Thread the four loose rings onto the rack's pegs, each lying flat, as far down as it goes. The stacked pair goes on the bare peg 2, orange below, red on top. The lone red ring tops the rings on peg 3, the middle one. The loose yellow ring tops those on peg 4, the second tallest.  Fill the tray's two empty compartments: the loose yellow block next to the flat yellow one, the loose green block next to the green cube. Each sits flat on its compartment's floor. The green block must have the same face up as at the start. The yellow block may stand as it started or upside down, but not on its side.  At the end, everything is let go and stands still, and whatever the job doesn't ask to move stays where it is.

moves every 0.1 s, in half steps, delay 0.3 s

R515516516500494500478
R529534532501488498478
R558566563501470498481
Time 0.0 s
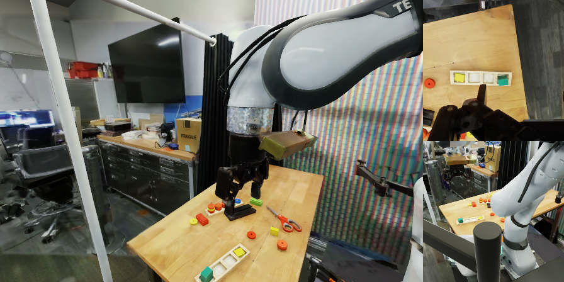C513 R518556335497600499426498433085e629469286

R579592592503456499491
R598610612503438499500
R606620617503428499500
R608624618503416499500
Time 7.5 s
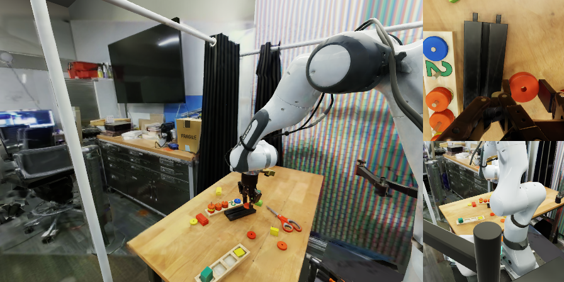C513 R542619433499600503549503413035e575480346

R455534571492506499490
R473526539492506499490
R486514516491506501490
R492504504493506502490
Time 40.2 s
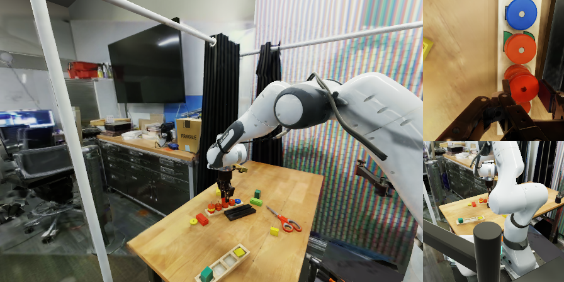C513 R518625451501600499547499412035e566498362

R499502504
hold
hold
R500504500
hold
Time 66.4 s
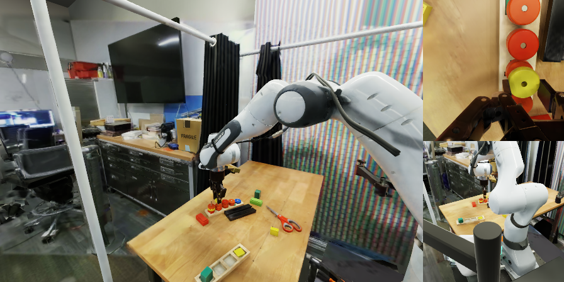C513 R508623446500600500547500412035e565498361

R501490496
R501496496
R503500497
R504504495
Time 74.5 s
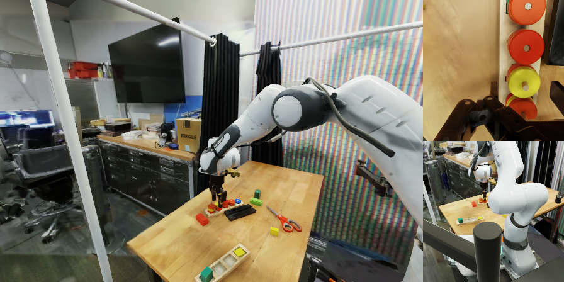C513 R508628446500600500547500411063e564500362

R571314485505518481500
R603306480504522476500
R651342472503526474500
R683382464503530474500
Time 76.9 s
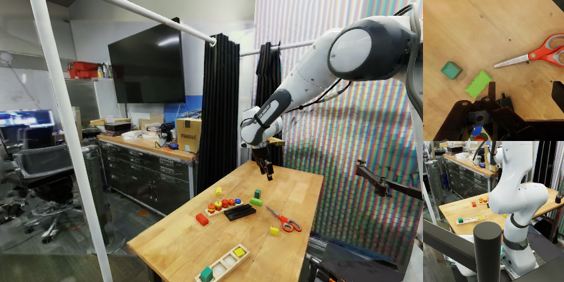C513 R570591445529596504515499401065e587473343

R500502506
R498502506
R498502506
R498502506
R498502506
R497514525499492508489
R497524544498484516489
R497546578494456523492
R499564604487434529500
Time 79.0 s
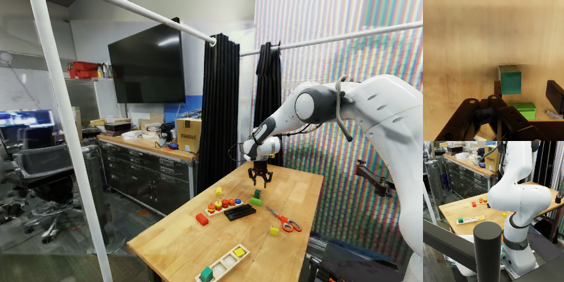C513 R571621478505600503584497446053e589499374

R490494492493498508500
R495498496495498507500
R497500497
hold
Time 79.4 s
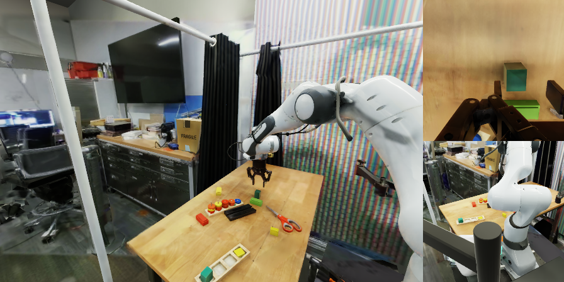C513 R569620478502600501585499447053e589499374

hold
hold
hold
hold
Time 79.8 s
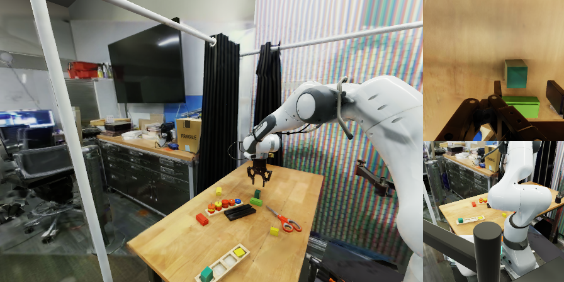C513 R569619478500600499585500448053e590500375

hold
R500522500
R498544499
R500560500
R498568506
R496558511
R496546516506500500500
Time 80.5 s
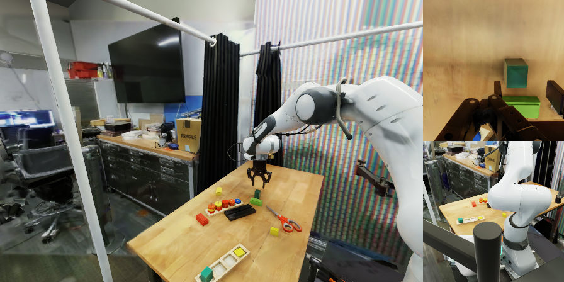C513 R569622477500600498585499448053e590501375

R496526518506502500500
R496510518506502500500
R496502516506502500500
R496498516506502500500
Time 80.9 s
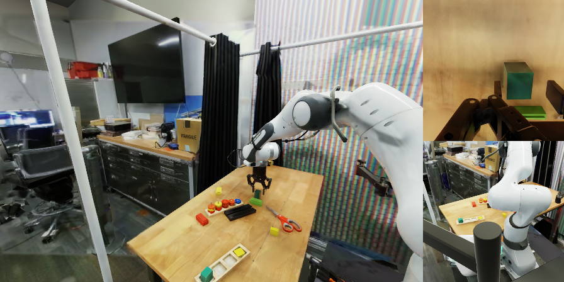C513 R569631476500600497586498448053e590505377

R497498514506502500500
R498500512506502500500
R498502510
R498502506
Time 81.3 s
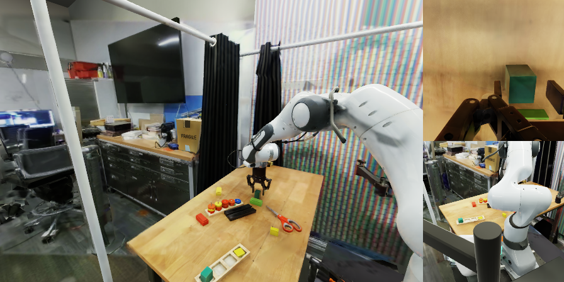C513 R569631476500600497586498448053e589506378

hold
hold
hold
hold
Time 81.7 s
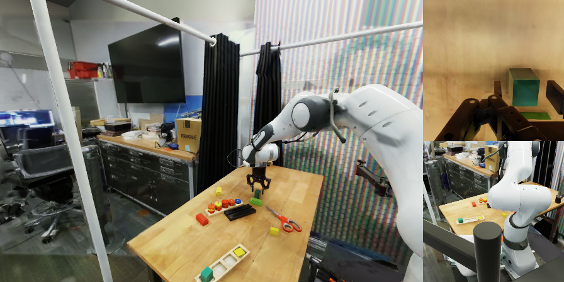C513 R569631478500600499585500448053e589506378

hold
hold
hold
hold
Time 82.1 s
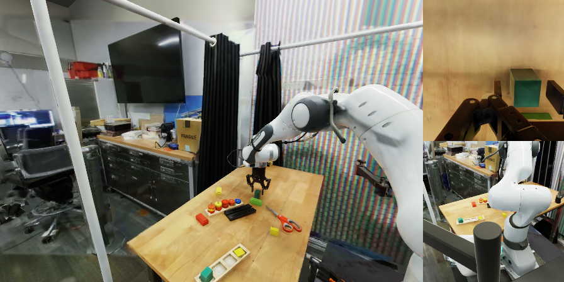C513 R568632478500600500585500447053e589506378

hold
R503500497500498500460
R503500497500498500460
R503500497500498500460
R503498497500498500460
R503498499500498500469
R503496499500498500471
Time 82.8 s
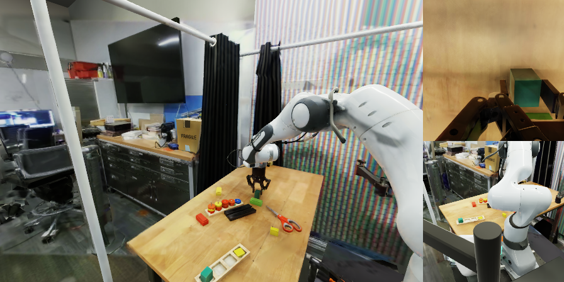C513 R568632478500600500585500447036e589506378

R503496499500498500471
R503496499500498500471
R503472499
R503446499
R483422464497502501490
R465404426495504502490
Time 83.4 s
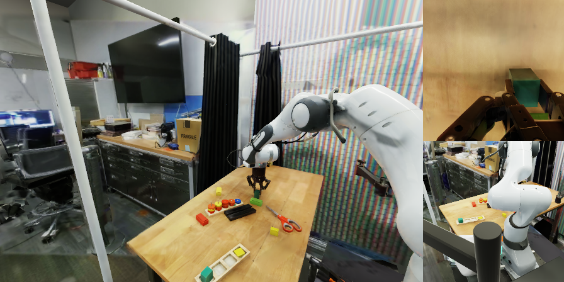C513 R568632478500600500585500448028e589505378

R440422372491508501490
R422446334489512500490
R414470309489514500490
R413484305493516502490
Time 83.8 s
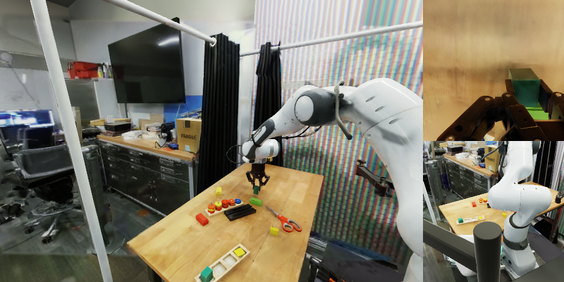C513 R566623476499600502585502448028e589500374

R418490309495520502490
R423490313497522503490
R424486317497526503490
R420484320497526503490
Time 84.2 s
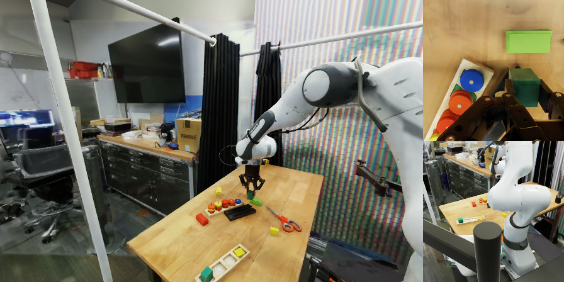C513 R551619451498600497583500444028e587487363

R417482323496528505490
R416482327498528506490
R415484329497528508490
R414484331497528508490
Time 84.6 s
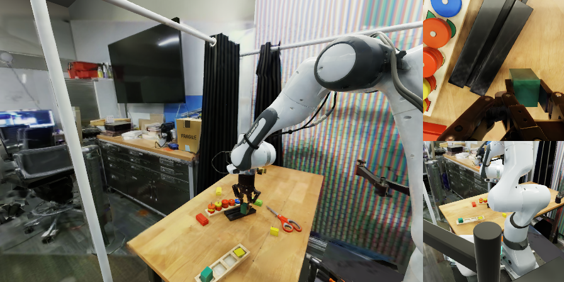C513 R538620424498600495578499438028e585479351

R414486333495526507490
R415486335495526507490
R415494342495524507490
R415504346497522508490
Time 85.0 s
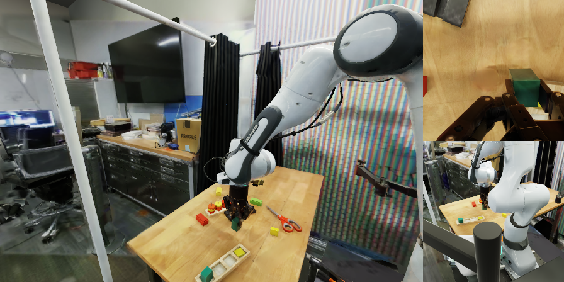C513 R524620398495600494572499431028e583473341

R434522383498518506490
R451538418499516504490
R473530463497514501490
R481522493497514501490
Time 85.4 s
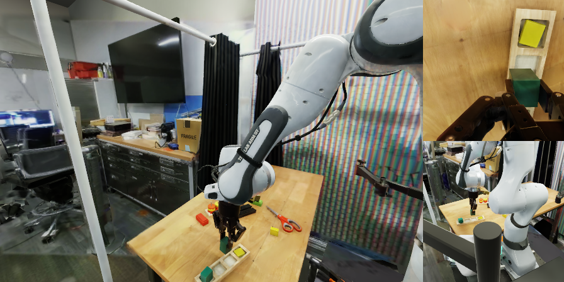C513 R512620373492599493567500426028e580471333

R485512507497512501490
R485506512497510501490
R485502512497510501490
R485502512497510501490
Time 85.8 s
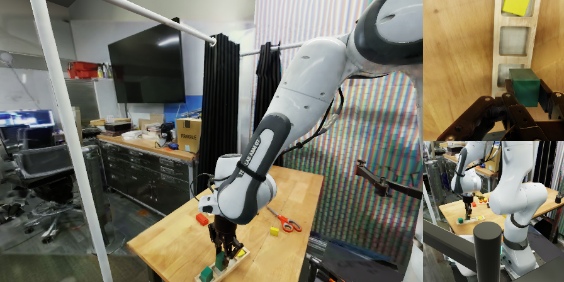C513 R509624364492599493565500424028e578472332

R485502512497508501490
R487504508
R490504503
R494504498
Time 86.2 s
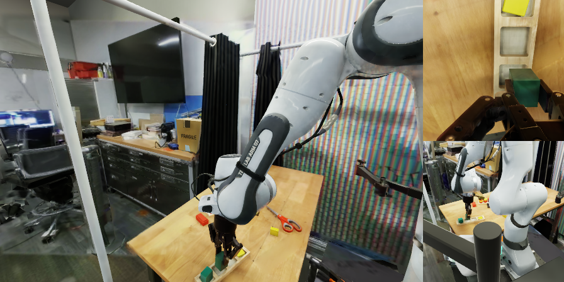C513 R508624365491599493563500423028e577472332

R499500497
hold
R503496499
R503496499
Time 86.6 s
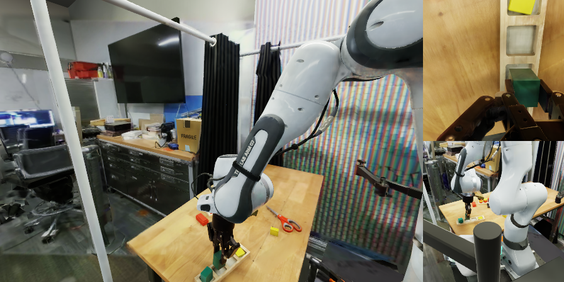C513 R507625366491599493562500421028e576473333

R503496499
R503496497
R503496499
R503496499
R504496499
R501504498
R499510497
R499512497
R499516497
R498516499
R498518499
R497516501
R497516501
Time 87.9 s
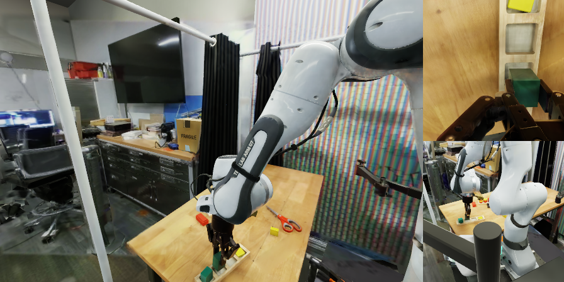C513 R507625365491599492562499422028e576473333

R497514503
R495514502
R496514505
R496514505
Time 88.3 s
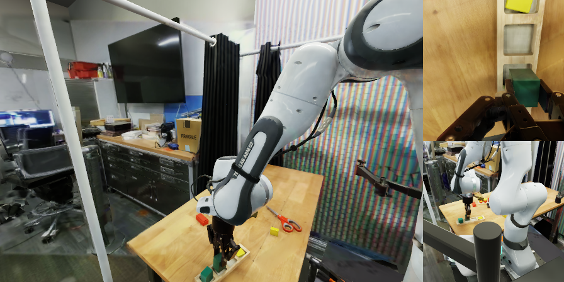C513 R507626365492599492562499422028e575473334

R497514508
R497512508
R497512508
R497512509
R497512509
R495512509504500501490
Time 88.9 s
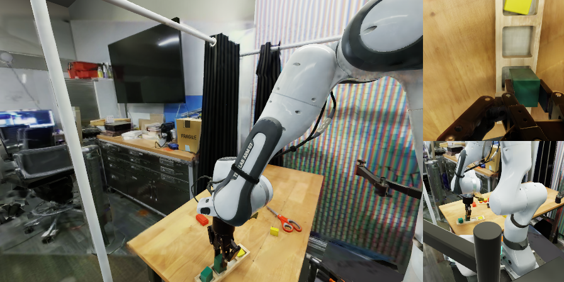C513 R508627365492599491562498421028e575474334

R495514507507500498490
R494514506510498495490
R492516504512498491490
R490516503514498490490
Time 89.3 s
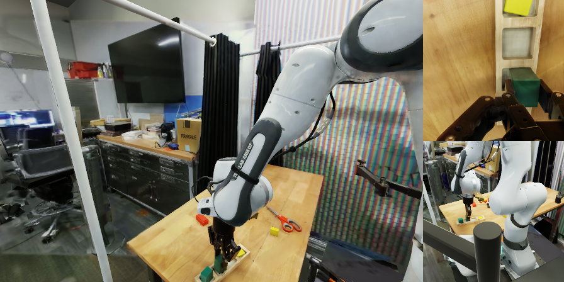C513 R508628365492599491561498421028e574474334

R490514503512498490490
R491514501512498490490
R495512502507500492490
R499510504504500495490
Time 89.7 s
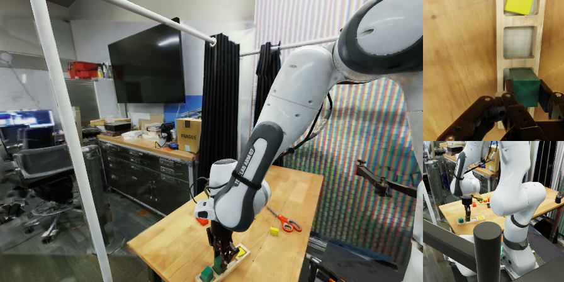C513 R507629365496600496562499421028e572475333

R501508504
R502506507
R502506505
R502506505
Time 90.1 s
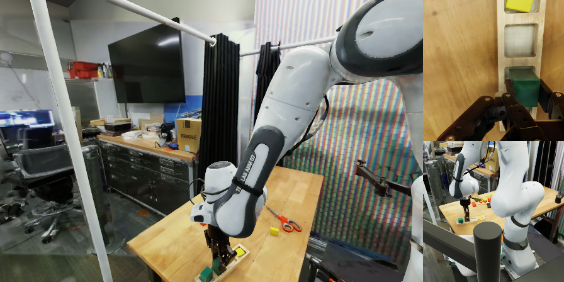C513 R506629365499600499561500421028e570475331

R503506503
R501504503
hold
hold
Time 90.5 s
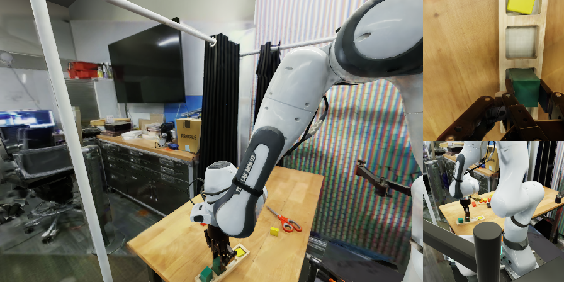C513 R506630365500600500561500421028e570475332

hold
hold
hold
R502500501500500500529
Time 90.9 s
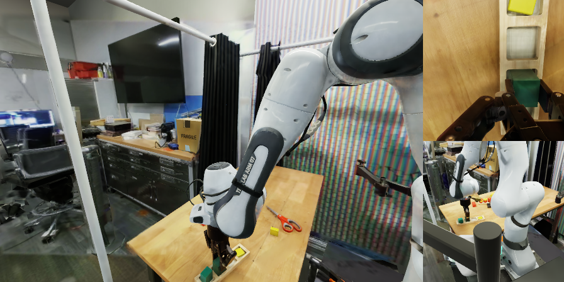C513 R506630365500600500562500421028e569476332

R501500498500500500529
R501500498500500500529
R501500498500500500521
R504476499500498500512
R508454503
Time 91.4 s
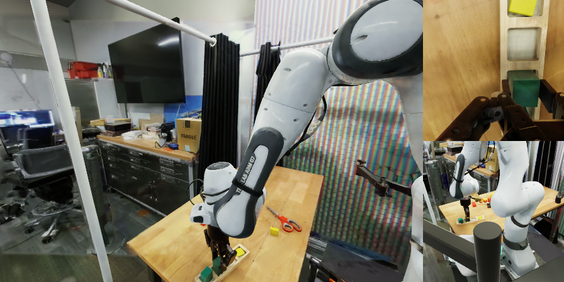C513 R506630366500600500562500421040e570476332

R547436530500492500500
R585424554501484503500
R628436576501474503500
R657454584499468502500
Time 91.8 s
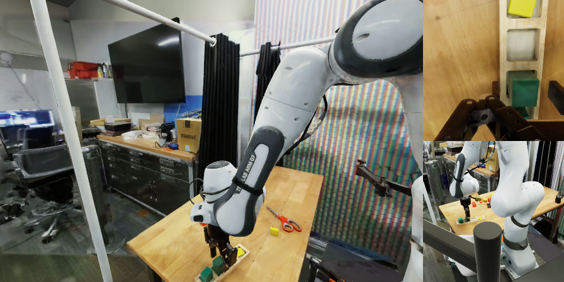C513 R507629366501600500562499421057e571475332

R669472585499462502500
R668482582499458502500
R662488580499458504500
R656488580501458504500
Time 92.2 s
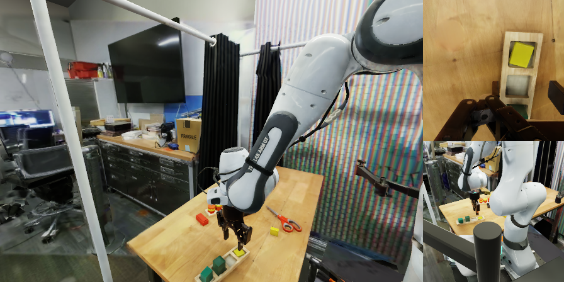C513 R523622379501600500569499428057e581470332

R649490582501462504500
R643490581501464504500
R613498564502472505500
R587506548502478505500
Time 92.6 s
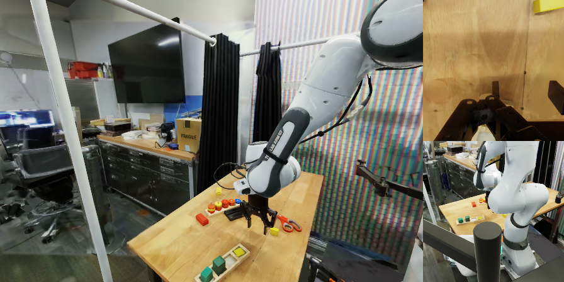C513 R548621394502600499582497442057e590469334

R544506526502484505500
R512506513502490505500
R496504505502492505500
R490504505502494505500
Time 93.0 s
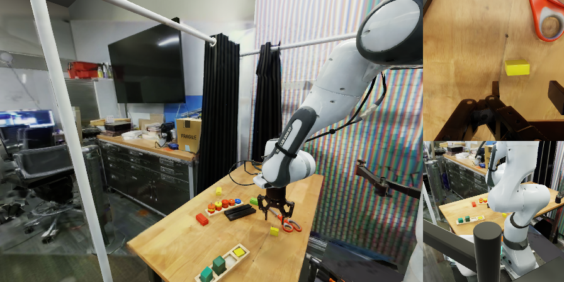C513 R567621404503600499588497452057e594469336

R490504505502496505500
R490504505502496505500
R490502505502498505500
R490502503
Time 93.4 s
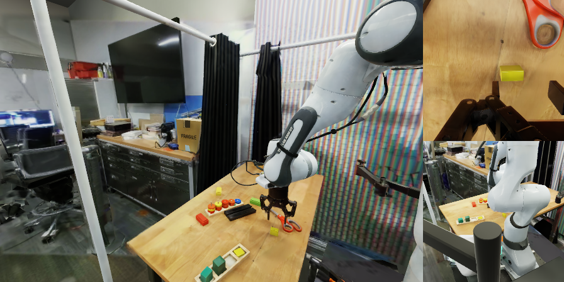C513 R569621405503600499589497454057e595469337

R494502500
R496500499
hold
hold
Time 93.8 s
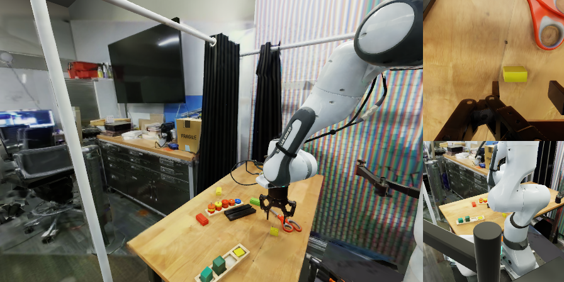C513 R568622406501600499590499456057e595469337

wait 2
R501520498
R501540498
R501556498
R501566496
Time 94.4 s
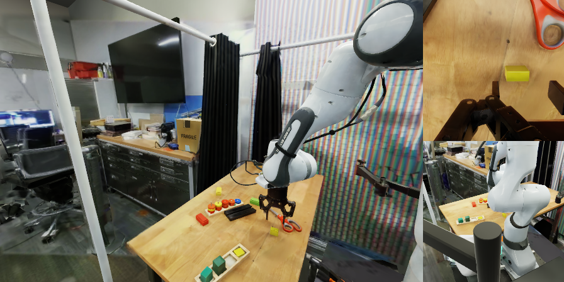C513 R567622406500600500590500456057e594469338

R499560497
R498548499
R497528503
R495514507
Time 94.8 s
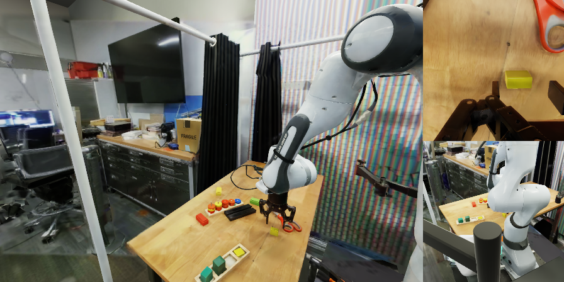C513 R568628405500600500589500455057e592471342

R495504509
R495500507
R496500505
R497500503
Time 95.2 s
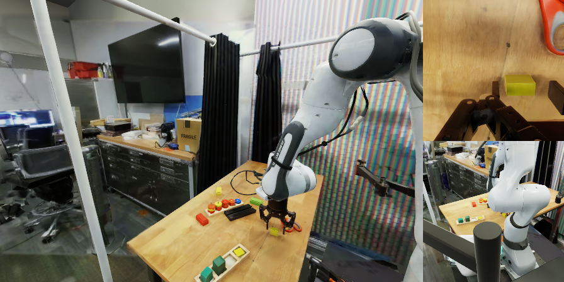C513 R568633405501600500589499455057e589474346

hold
hold
hold
hold
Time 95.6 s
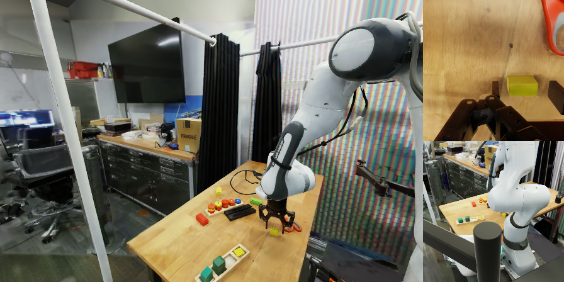C513 R567633405500600500590500456057e589474346

hold
hold
hold
hold
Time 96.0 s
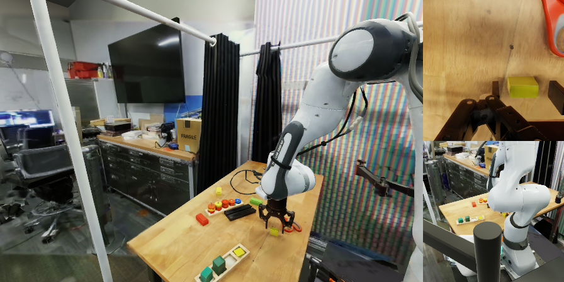C513 R567633406500600500589500455057e590474346

R500500500500500500460
R500500500500500500460
R500500500500500500460
R500500500500500500460
R500500500500500500465
